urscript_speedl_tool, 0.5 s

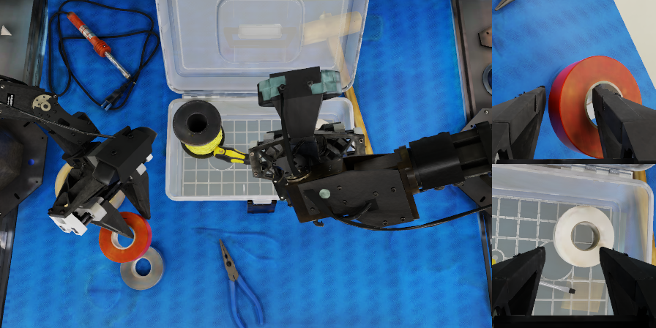R 94 552 158, 15 82 55, 97 -23 7, 40. L -164 558 29, 40 66 -63, -44 -46 -77, 29. Camera 678, 0 98 20, 100 0 0

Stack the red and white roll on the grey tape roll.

speedl(in_tool([0.001, 0.001, 0.006, -0.02, -0.01, 0.03]), a=5) # right
rq_move(93) # right
speedl(in_tool([-0.036, 0.025, 0.019, 0.03, 0.01, -0.02]), a=5) # left
rq_move(255) # left
